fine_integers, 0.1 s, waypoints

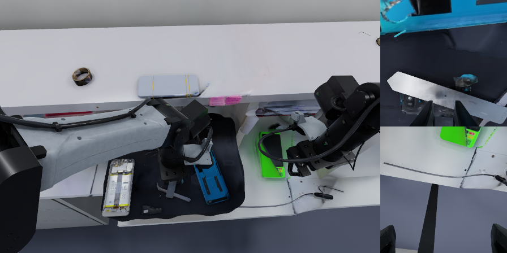R 237 -315 102, -1 0 -100, 21 -98 0, 82. L 272 15 29, 1 -2 -100, -99 -14 -1, 19. Camera 55 -1 570, 56 -6 -83, -6 -100 3
23705,-31458,10154,-31242,-3241,174,8182,27201,1451,2851,23608,-20590,350,1863

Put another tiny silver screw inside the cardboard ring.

23702,-31425,10111,-31297,-3272,58,8113,27186,1437,2850,23540,-20639,363,1950
